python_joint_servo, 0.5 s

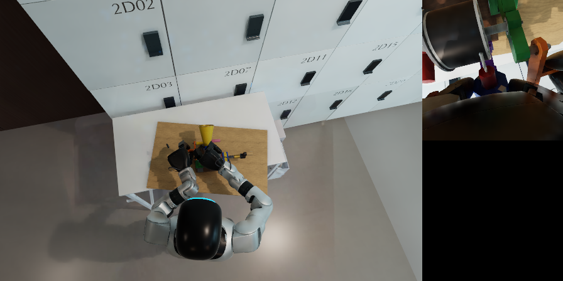R joints -41 -29 63 15 -92 15 -27, 366 16 120, 78 18 -60, -6 98 21, 41, tips -28 59 137, -29 108 128, -55 42 57. L joints -24 11 -43 -14 31 84 32, 344 90 114, 63 -36 -69, 77 45 46, 15, tips 25 70 127, 29 94 125, 56 43 50. Camera -14 -21 1181, 36 2 -93, 8 -100 1
right.servo_j([-0.717, -0.508, 1.103, 0.262, -1.614, 0.267, -0.469])
right.gripper.move(0.041)
right.move_thumb(-0.028, 0.059, 0.137)
right.move_index(-0.029, 0.108, 0.128)
right.move_middle(-0.055, 0.042, 0.057)
left.servo_j([-0.418, 0.199, -0.742, -0.246, 0.541, 1.474, 0.565])
left.gripper.move(0.015)
left.move_thumb(0.025, 0.070, 0.127)
left.move_index(0.029, 0.094, 0.125)
left.move_middle(0.056, 0.043, 0.050)

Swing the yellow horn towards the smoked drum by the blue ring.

right.gripper.move(0.000)
left.servo_j([-0.440, 0.128, -0.744, -0.194, 0.562, 1.517, 0.600])
left.gripper.move(0.000)
